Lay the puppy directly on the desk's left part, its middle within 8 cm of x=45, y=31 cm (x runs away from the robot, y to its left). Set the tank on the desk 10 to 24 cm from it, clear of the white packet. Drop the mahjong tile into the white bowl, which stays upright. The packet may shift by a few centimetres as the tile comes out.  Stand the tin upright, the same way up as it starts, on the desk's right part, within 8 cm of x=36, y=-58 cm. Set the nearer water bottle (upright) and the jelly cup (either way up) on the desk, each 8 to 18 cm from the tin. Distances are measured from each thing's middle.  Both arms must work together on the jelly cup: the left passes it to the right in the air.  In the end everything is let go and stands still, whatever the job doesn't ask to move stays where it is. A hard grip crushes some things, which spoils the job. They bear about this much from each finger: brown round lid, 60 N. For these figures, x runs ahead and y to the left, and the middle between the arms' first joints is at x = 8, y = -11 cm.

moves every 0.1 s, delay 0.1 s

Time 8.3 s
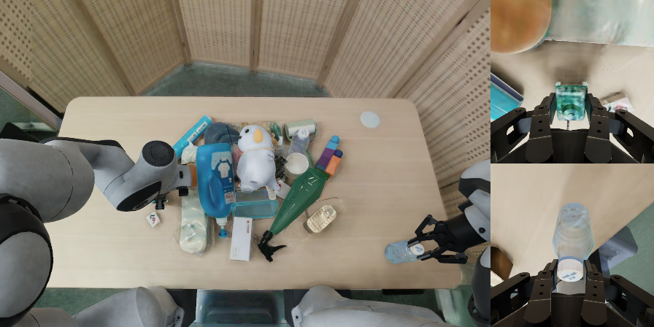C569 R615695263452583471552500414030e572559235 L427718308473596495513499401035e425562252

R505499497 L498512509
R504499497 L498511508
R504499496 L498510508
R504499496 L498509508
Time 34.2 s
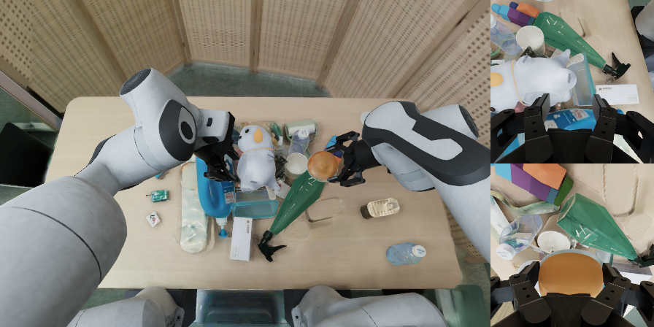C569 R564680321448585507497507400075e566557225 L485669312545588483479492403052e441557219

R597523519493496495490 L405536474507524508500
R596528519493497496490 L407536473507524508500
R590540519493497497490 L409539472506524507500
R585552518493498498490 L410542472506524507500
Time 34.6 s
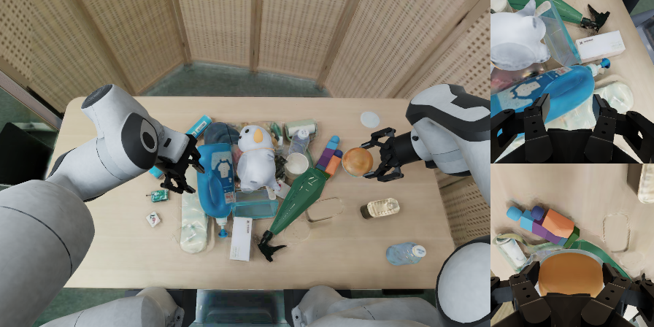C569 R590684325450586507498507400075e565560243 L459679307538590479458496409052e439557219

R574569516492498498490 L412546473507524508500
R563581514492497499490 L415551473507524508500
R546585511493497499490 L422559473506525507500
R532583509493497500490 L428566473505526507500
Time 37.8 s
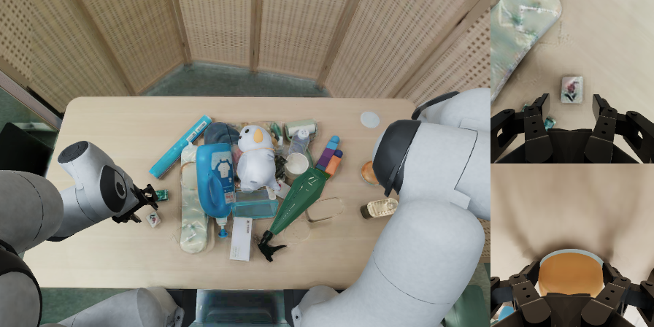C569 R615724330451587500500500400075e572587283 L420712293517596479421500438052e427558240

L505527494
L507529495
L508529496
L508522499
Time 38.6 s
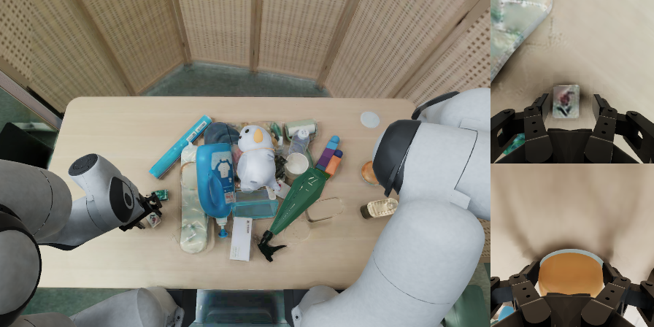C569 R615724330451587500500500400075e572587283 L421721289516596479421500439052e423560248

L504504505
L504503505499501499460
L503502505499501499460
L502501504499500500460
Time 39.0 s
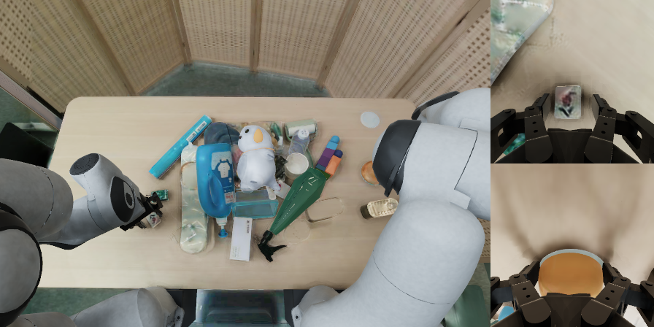C569 R615724330451587500500500400075e572587283 L422721290516596478420500440035e423560248

L501501502499500500465
L501501500499500500470
L501500500499499500470
L501500500499499500470
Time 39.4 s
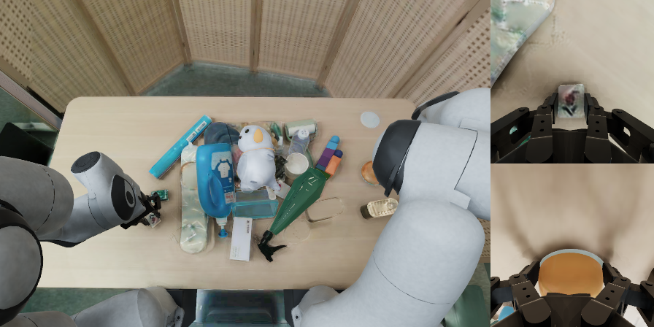C569 R615724330451587500500500400075e572587283 L422721291516596478420500441030e423561249

R500499500500499500514 L501485500499496500490
R500499500500499500510 L501470500499493500490
R500499500500499500510 L502445500500489500490
R500499500500499500506 L502421501501485500490
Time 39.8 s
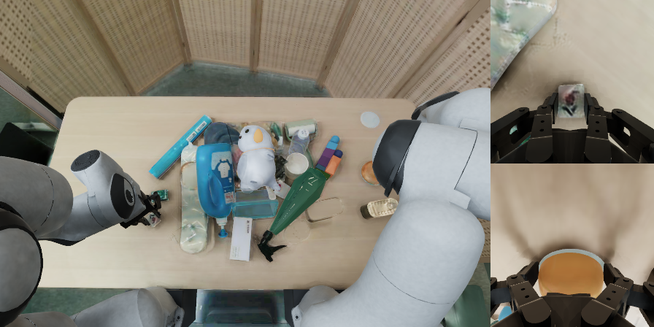C569 R615724330451587500500500400085e572587283 L422719291517596476422499438030e426559243

R508487500 L515408505503481500490
R515475500 L529404509504478501490
R521459501 L552420514505477501490
R524445503501501499500 L571439518504478500490
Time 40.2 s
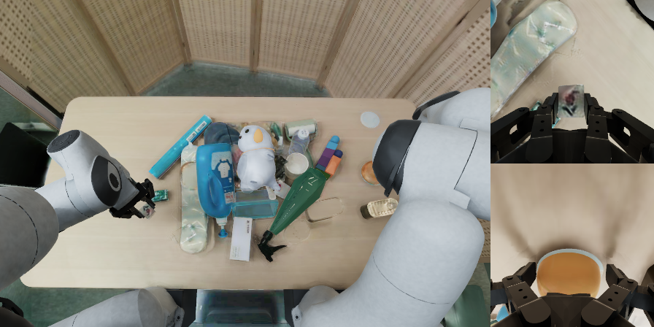C569 R617722329452588498502498400085e572585282 L427695295520596480435497424030e435557223

R516431504502501495500 L584459521503480499490
R506423504502501492500 L588472523501481498490
R495425503502501491500 L588477525500481497490
R486431500503501492500 L587479528500481496490
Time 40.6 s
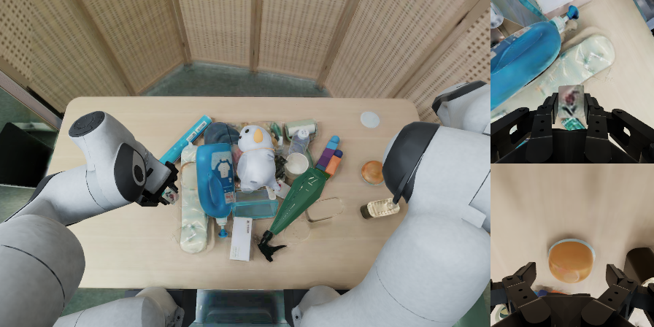C569 R623703331458591497501498400085e571578274 L451684302520597486450498414030e440557212

R486454497503501495500 L587481530500481496490
R490475495503501497500 L588485532500481496490
R496491493 L589489533500481495490
R501500493 L590493533500481495490
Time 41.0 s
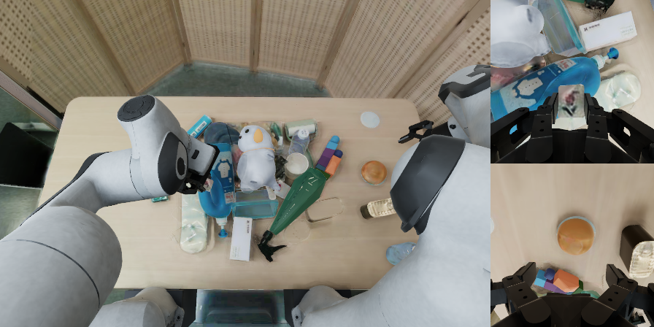C569 R619691331461592499501500400085e567570265 L476678310521597491465499406030e442557216

R502501495 L591496533499480495490
R503500497 L590498532499481495490
R502498498 L589500532499481496490
R501496499 L587501533498482497490
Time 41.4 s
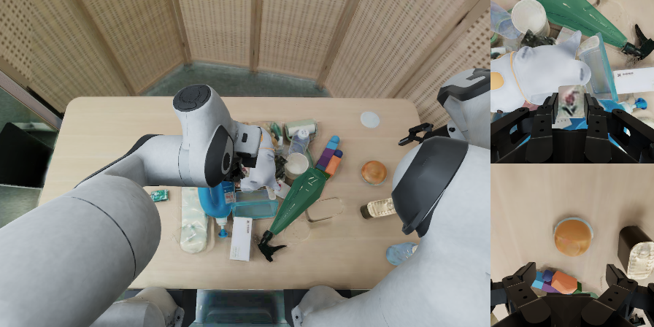C569 R620692330462593499501499400085e567569265 L503677319525597497484501401030e442558230

R499496500 L587505533498482497490
R498496500 L587510534498482496490
R498497500 L578527531498481496490
L569543527497481496490
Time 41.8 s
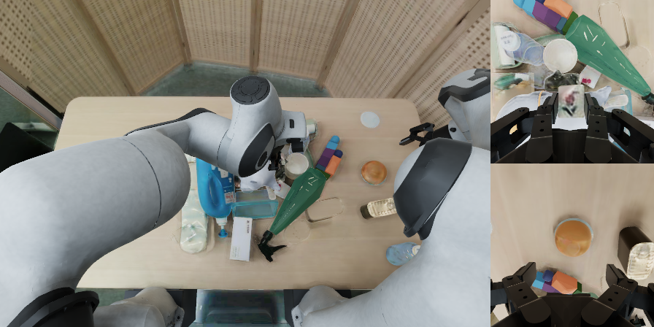C569 R620691330462593500501500400085e567569264 L528679327525597503503503400030e443563250

L547551520497484497490
L529552514498488498490
L513542510499493499490
L503531509501496500490
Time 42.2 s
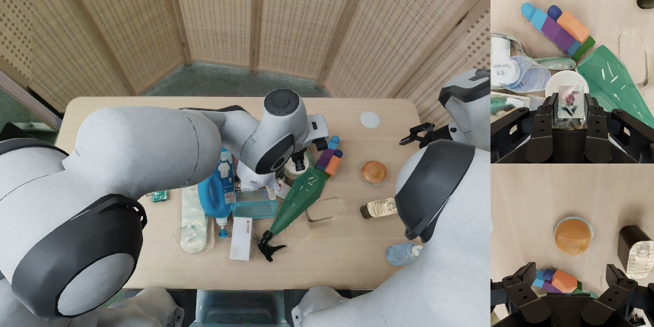C569 R619691330462593500501501400085e567568263 L541696330528596503516498401030e447572267

L499513508502497501490
L498501508502498501490
L499493507
L500490506
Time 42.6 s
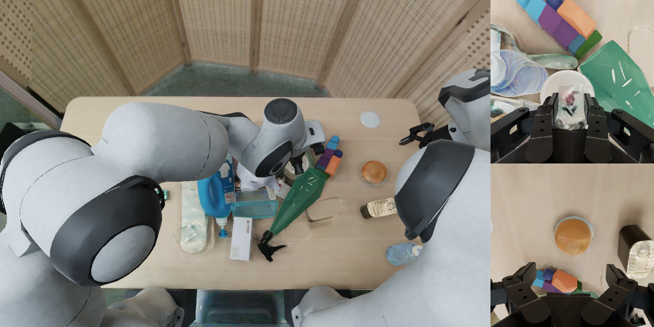C569 R619691330462593500501500400085e567568263 L541702331528596503517498401030e450576271

L499491505
L498492504
L497493503
L497494501
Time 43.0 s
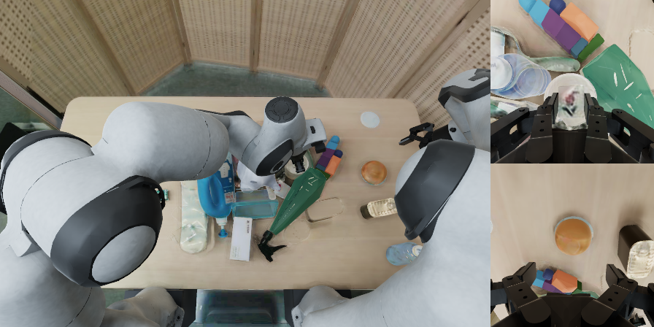C569 R619691330462593500501500400085e567568263 L541701332528596504518499402030e450575271

L496495500
L497496499
L497498498
L496500497
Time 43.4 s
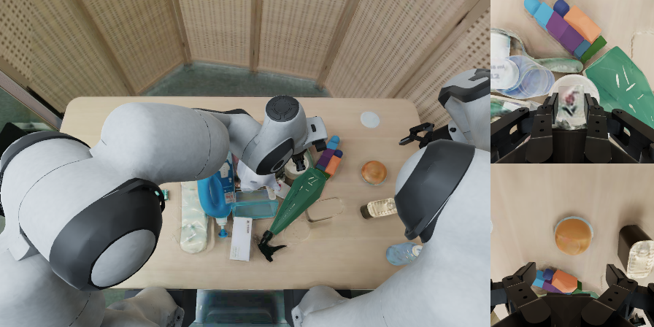C569 R619691330462593500501500400085e567568263 L541699333528596505518500402030e450575270

L497502497
L497502497
L498502497
L498501498
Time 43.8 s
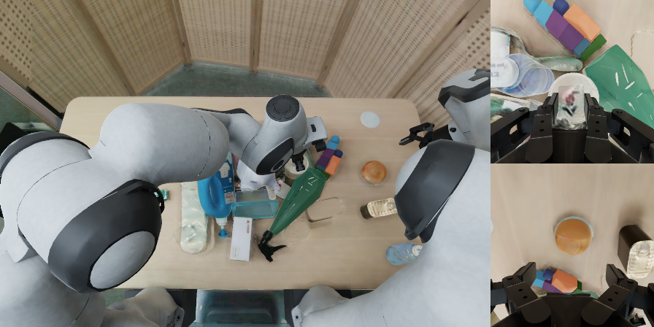C569 R619691330462593500501500400085e567568263 L541699333527596505518500402030e450575270

hold
hold
hold
hold
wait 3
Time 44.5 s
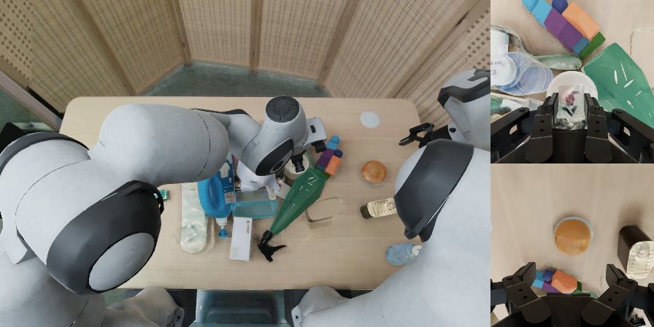C569 R620691330463593500501500400085e567568263 L540699332527596505518500402030e450574270

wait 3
L500500500500500499522
L500500500500500499522
R487497500 L500500500500500499522
R474494501 L501499500500500499515
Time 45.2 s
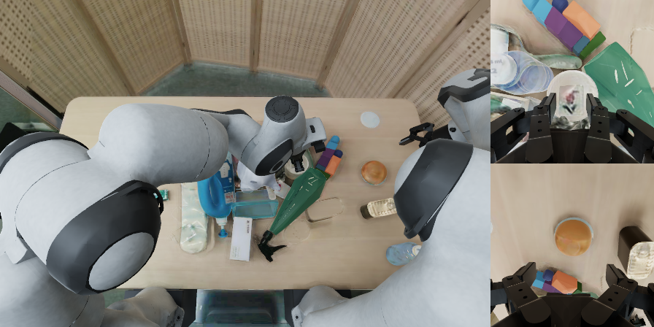C569 R620691330463593500501500400085e566568263 L540699332526596505518500402049e449574270

R451489501500499500500 L499486498501501497535
R431484501 L497474496501502495533
R414478499502498501500 L488454494501504492532
R405475497503498502500 L479440492501505490519
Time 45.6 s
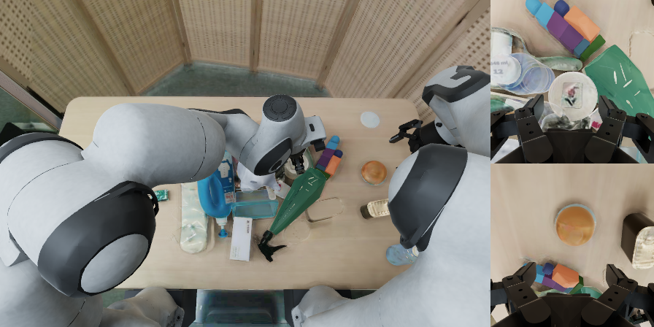C569 R606690333464593496502497400085e563566259 L540694332531595505518500402078e446571266

R403473495504498502500 L457444494501506488507
R405473493504498502500 L438455495502507488500
R407475492504498502500 L423476496502508490500
R409477492503498502500 L416492497502507491500
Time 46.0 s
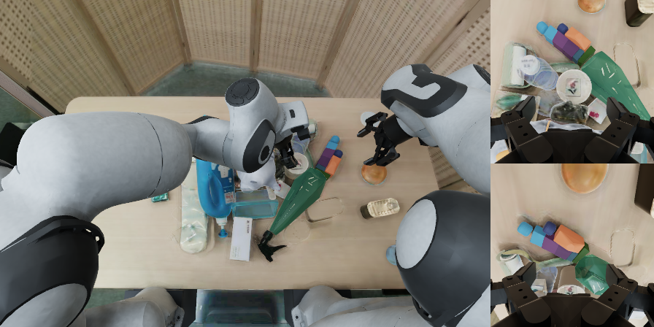C569 R579684335464593496504497400085e560560247 L526679333545589504512499401085e438564255

R410485495503498501500 L418500498501507490500
R411493497503498501500 L424501499501507489500
R414506500502498500500 L432506500502508488500
R416516502502498501500 L438510501503508486500
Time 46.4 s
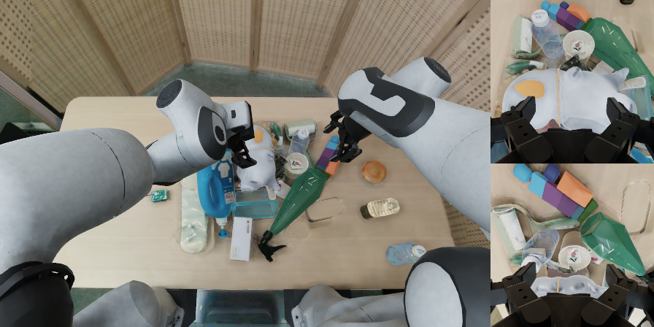C569 R553681336464593496507498400085e558558240 L498682334553585502507498400085e435559245

R427522505 L453518501503507486500
R439527507 L467524501502506486500
R464522505 L489516502501505488500
R482514503 L507507504500504489500
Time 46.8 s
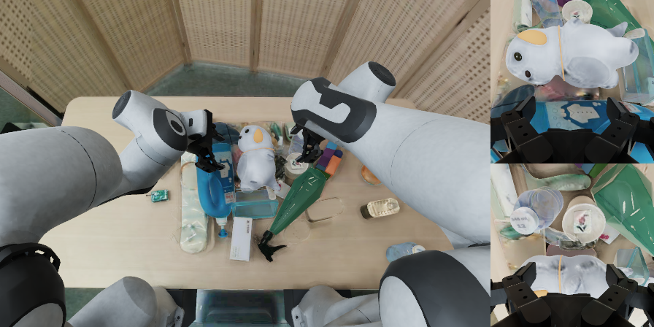C569 R533687337464593496510499400085e553559243 L480689332558582501502500400085e431559246

R494505503 L516499506501503490500
R497498504502502503500 L517494508502502492500
R496495504502502503500 L516492510502502493500
R496495503502501503500 L515491511502501494500
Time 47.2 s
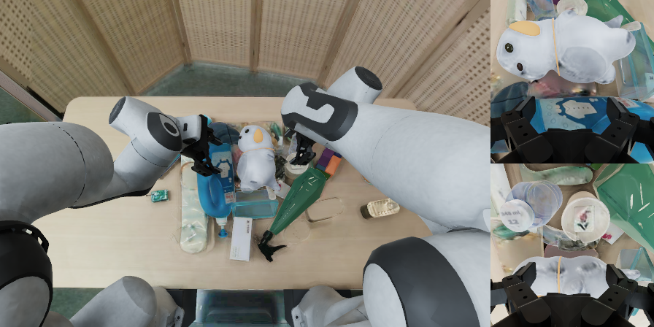C569 R532689338465593495509498400085e551560246 L480691332560580500501499400085e428560249

R497496502 L514493509501501494500
R498497500 L512495506501501495500
R499498499 L508498503500501496500
R500499498 L503500501
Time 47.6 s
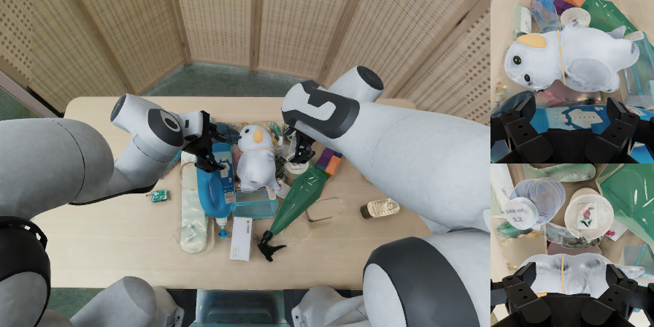C569 R531689339463593497508499400085e551560246 L484689334564577500500500400085e427561250

R500499498
R500499498
R499499498 L497500499
R499499498 L497499499
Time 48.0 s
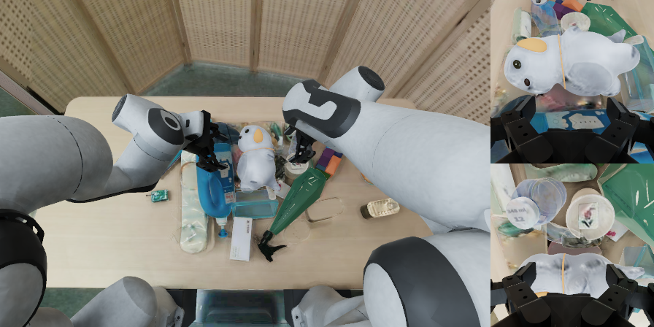C569 R531689339463593497509500400085e552560246 L485689334565576500500500400085e426561251

R499499498 L497499499
R500500498 L498499499
R500500497 L498499499
R501501498
R500501498
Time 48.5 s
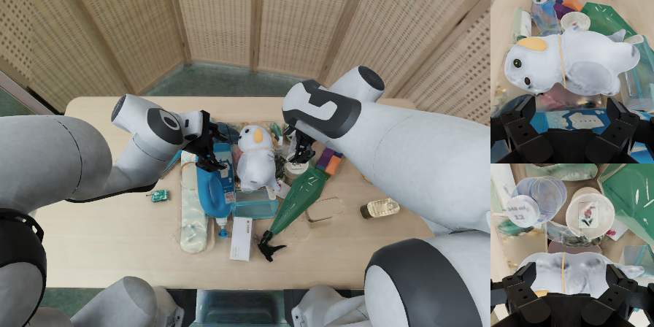C569 R531688338463593497509500400085e552559245 L484689334565576500500500400085e426561251

hold
hold
hold
hold
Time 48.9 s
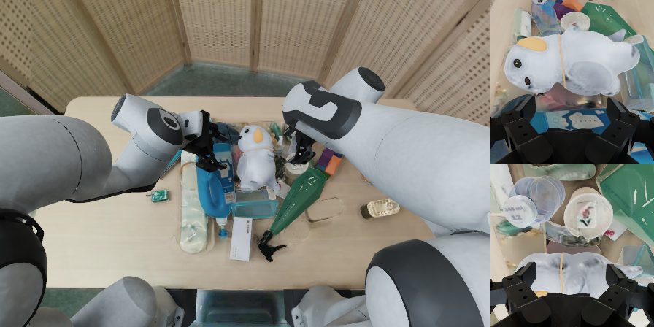C569 R531689338462593497509500400085e552559245 L484689334565576500500500400085e426561251

hold
hold
L499501499
L500502499
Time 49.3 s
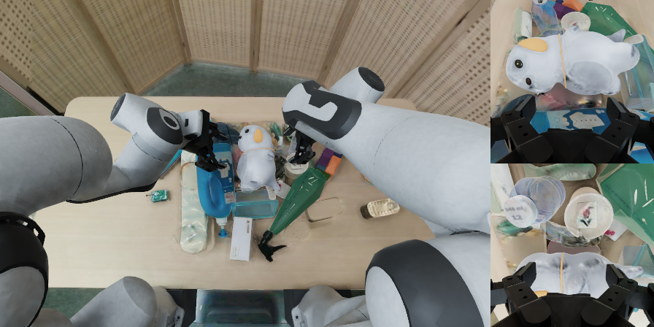C569 R531688338463593497509500400085e552559245 L484688334565576500500500400085e427561251

L500502498
R496510500 L505512499
R492521499500501500500 L510523500
R489531499 L513533501
R489540499 L517541503500501500500
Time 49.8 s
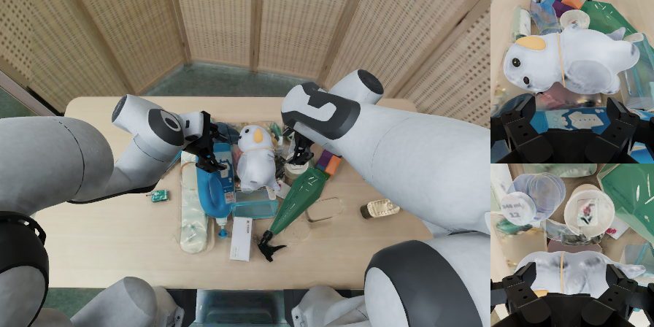C569 R529691337461592498507501400085e551560247 L485691334564577500500500400085e426562253

R492543501 L516543504
R494542503498500498500 L513542506
R497538505 L509538508
R498533506 L507533510
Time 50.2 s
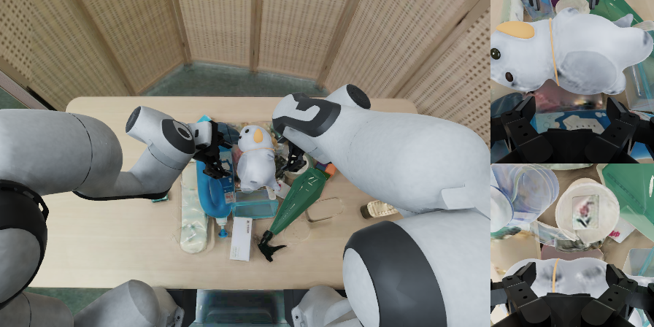C569 R527701336461592498507501400085e547562252 L488701332563578500500499400085e421566261

R498523508 L506523511
R499514510 L506515511
R491507510 L514508512
R483503509 L521504512
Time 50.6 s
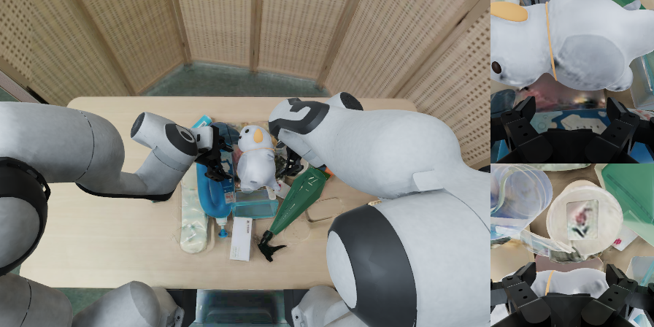C569 R526705335462593497507500400085e545564255 L489706333564577499500499400085e419570267

R477503508 L527504510
R473504506 L530504508
R478505506 L523505506
R480505504 L520504504
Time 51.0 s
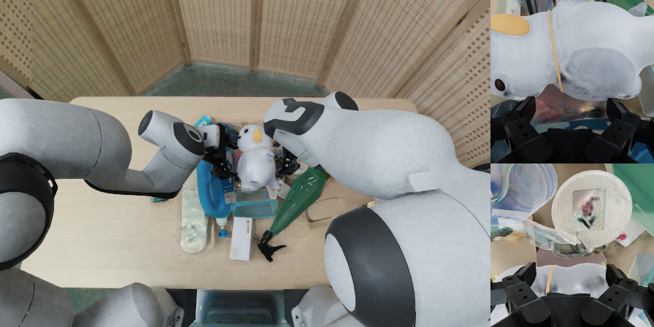C569 R523705336463593499508502400085e545564255 L493706335563578501499502400085e420571268

R480491503 L519489503497500498500
R480476503 L518474503497500497500
R480463503 L518461502497500497500
R480452501 L518450500497500498500
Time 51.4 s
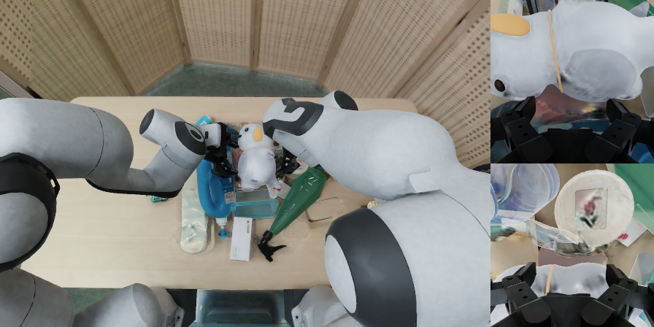C569 R524703338464593500507502400085e546563254 L493704336563578501499502400085e421570266

R479459498497499501500 L518457497497500498500
R479471495497499501500 L518469495497500499500
R480485493496499501500 L518482492497500499500
R480494491495499501500 L519492490496500498500
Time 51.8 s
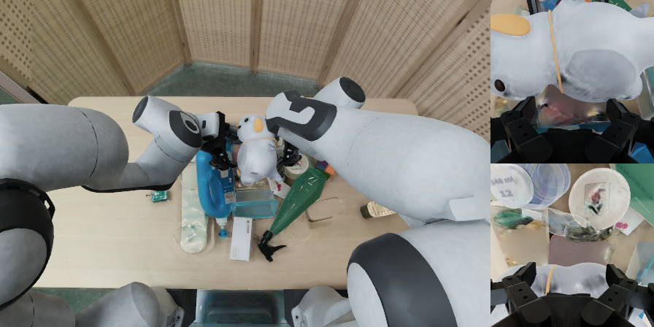C569 R523693340463593502507505400085e548561248 L492694338563578502499504400085e424565260

R481498490495499500500 L519496489495500497500
R481498491495499500500 L519496490495500497500
R481497492495499500500 L519496491496500497500
R481497492495499500500 L519495491496500497500
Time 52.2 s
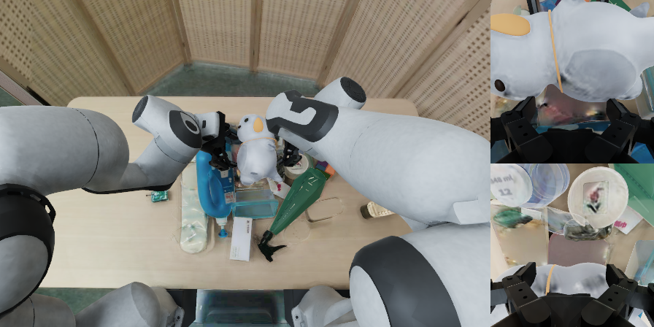C569 R523693339463593501507504400085e549560247 L492694337562578502499504400085e425564258

R481497493495499500500 L519495492496500497500
R478483492495499500500 L517482491496500497500
R475470492495499500500 L514468491496500497500
R462451490496499500500 L501449489496500497500
R450436490496499501500 L489434489497499498500
R428442486497499501500 L466440485
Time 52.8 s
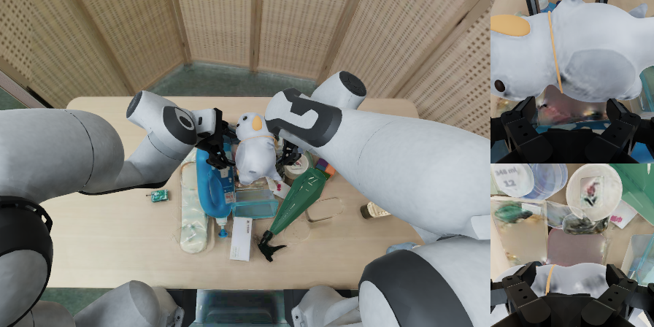C569 R520685338463593500506502400085e550559243 L489686337565576499497502400085e429562251

R411455483497499501500 L449453481
R398475479497499500500 L436474477
R392490478496498499500 L431489476
R391500480496499498500 L430500477
